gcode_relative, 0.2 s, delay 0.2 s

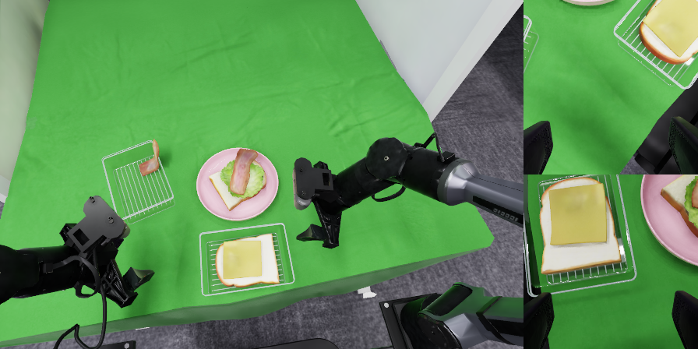R 214 -110 143, 4 53 -85, 98 -17 -6, 79. L 178 200 178, 27 -36 -89, -78 -63 1, 79. Camera 11 1 692, 49 -8 -87, -17 -99 0

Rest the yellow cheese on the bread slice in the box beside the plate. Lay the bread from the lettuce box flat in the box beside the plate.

T1 G91 G1 X-0.6 Y-5.7 Z2.1 A0.1 B-0.8 C-0.1 S79.8
T2 G91 G1 X0.0 Y0.0 Z0.0 A0.0 B0.0 C0.0 S80.0
